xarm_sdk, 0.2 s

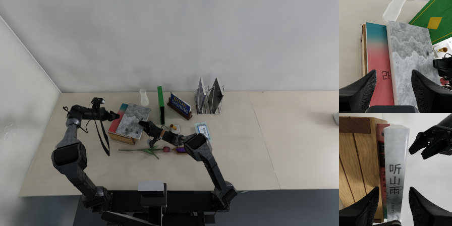R 398 124 108, 46 89 -1, 1 1 100, 46. L 424 276 176, 39 -54 -75, -39 -83 40, 55. Camera -100 -24 1043, 53 -2 -85, -2 -100 1
right.set_servo_cartesian([397.9, 123.7, 107.7, 90.7, 0.0, 152.7])
right.set_gripper_position(396)
left.set_servo_cartesian([423.9, 275.9, 176.4, 151.9, -32.0, -9.2])
left.set_gripper_position(469)

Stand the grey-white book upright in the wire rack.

right.set_servo_cartesian([401.8, 132.2, 109.2, 88.6, -0.1, 152.7])
right.set_gripper_position(406)
left.set_servo_cartesian([416.8, 302.9, 185.9, 154.5, -32.6, -10.5])
left.set_gripper_position(478)
